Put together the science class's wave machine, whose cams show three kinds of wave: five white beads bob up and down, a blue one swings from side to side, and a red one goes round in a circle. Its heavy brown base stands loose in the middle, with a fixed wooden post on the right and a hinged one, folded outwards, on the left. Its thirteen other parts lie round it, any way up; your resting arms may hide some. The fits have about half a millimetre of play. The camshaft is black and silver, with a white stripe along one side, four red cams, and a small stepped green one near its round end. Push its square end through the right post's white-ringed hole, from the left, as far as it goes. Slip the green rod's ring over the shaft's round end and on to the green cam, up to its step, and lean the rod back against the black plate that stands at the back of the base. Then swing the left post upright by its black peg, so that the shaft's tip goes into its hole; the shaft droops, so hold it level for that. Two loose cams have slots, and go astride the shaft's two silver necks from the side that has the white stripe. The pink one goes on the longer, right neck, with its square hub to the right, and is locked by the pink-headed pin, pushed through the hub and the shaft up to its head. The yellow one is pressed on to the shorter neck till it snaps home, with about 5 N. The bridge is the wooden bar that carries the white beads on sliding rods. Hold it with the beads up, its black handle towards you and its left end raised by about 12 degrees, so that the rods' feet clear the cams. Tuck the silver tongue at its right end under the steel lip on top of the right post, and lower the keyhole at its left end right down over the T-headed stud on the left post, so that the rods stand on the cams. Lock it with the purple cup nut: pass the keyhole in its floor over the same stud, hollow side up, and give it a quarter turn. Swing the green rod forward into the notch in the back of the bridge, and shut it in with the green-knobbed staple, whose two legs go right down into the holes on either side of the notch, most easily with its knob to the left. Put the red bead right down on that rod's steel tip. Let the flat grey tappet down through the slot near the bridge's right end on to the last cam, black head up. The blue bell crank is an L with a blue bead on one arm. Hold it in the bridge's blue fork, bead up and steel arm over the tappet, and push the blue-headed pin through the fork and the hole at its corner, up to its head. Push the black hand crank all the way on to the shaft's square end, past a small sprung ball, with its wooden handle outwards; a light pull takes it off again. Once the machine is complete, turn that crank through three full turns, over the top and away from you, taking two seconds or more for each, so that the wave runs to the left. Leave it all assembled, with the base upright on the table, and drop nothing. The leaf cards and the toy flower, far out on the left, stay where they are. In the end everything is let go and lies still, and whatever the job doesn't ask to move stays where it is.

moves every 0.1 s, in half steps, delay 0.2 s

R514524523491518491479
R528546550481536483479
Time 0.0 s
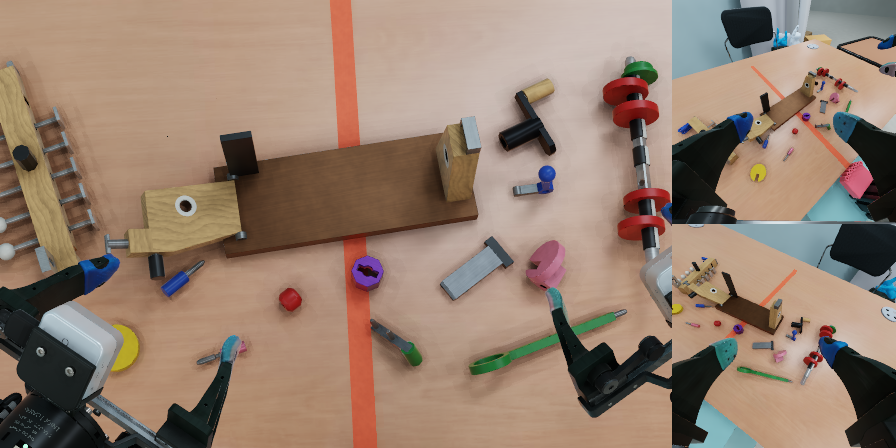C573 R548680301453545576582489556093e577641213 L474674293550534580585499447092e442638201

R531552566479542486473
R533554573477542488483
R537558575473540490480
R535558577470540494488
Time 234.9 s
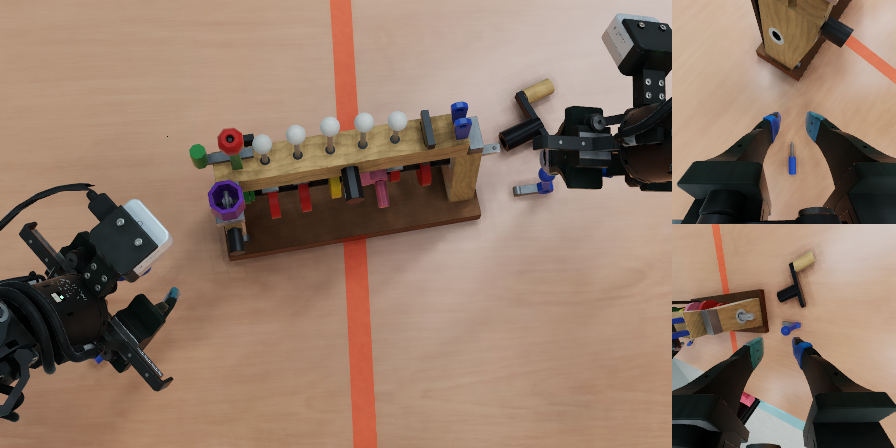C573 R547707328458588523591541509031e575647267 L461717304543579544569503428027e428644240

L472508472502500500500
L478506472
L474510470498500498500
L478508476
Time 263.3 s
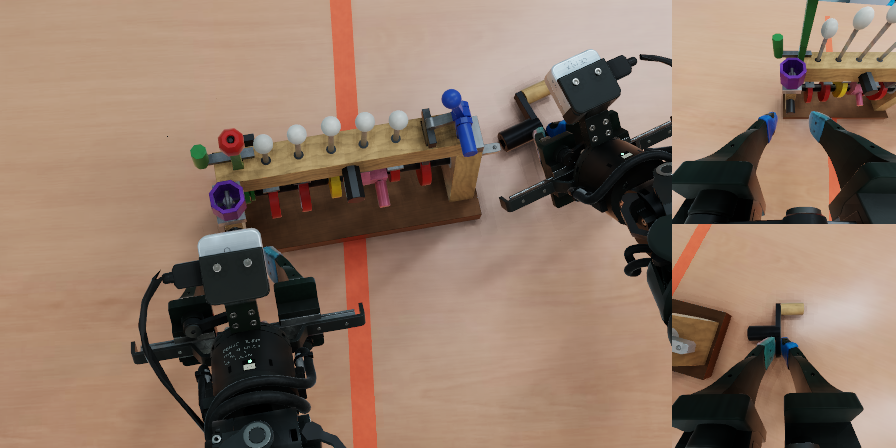C573 R547725340468573560590504544005e566651269 L481701307483557580598502519035e459660222

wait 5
R504472494502508502495 L501508510500500498500
R511444489504514502495 L501514520502498496500
R508434469518530505495 L498516524e532506504
R499436456527544508495 L498516522e536506503
R481466453517530509495 L497516516
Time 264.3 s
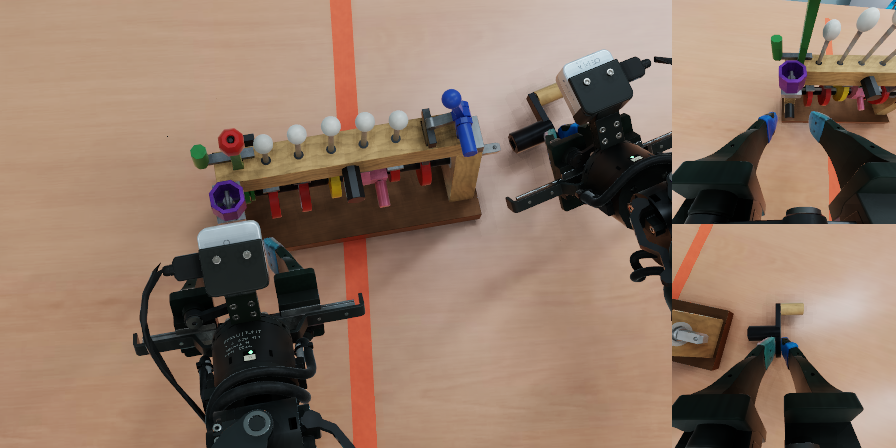C573 R551717338477570567595501532005e571652261 L481703311483556581598501520035e461660224

R472482472508512507495 L495518514
R488486499506506504495 L497508512
R496490504 L500502504e510500499
Le508500495
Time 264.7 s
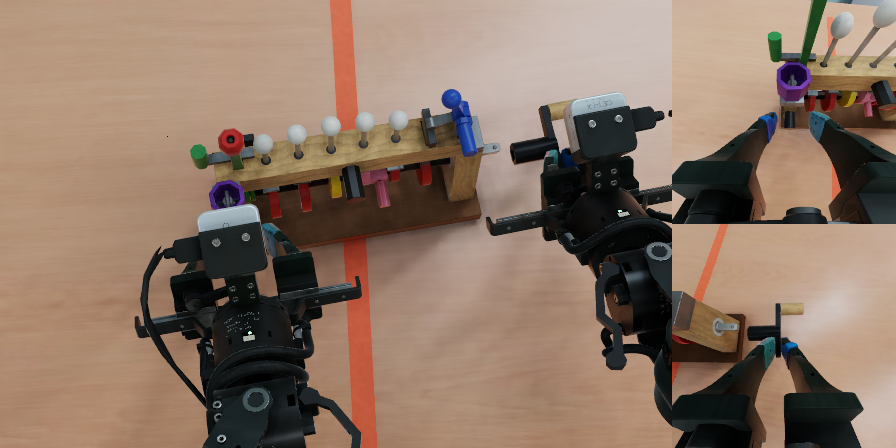C573 R547713332483564575598503519005e574654251 L480705314482556581598501521035e465661225

L500502496
L500504496498502500488
R500496502 L500504496498502500488
L502502496498500500493
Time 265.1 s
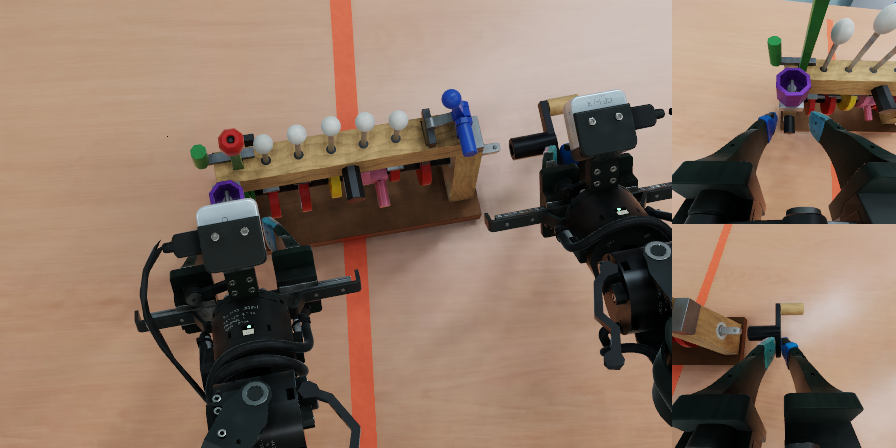C573 R547712332483564575598503519005e574654251 L480705314483556581598500520030e466661225

hold
hold
hold
L500500500500500500490
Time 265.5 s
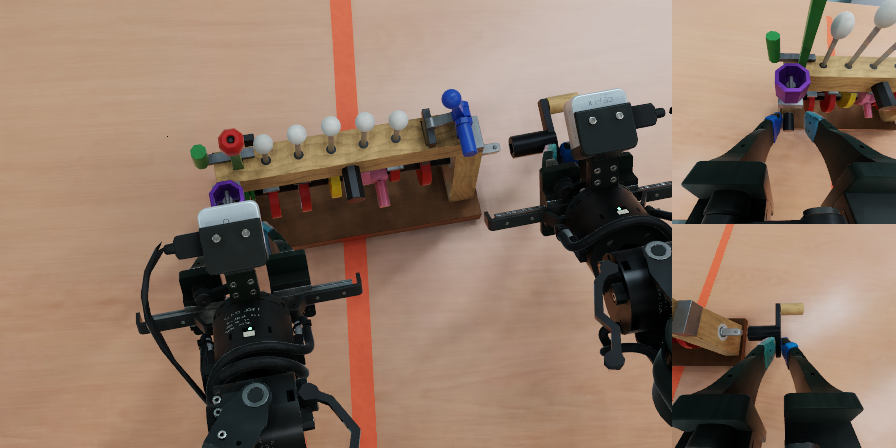C573 R547712332483564575598503519005e574654251 L480706314483557581598500520024e466661225

L500500500500500500490
L502500500500502500494
hold
L504500500
hold
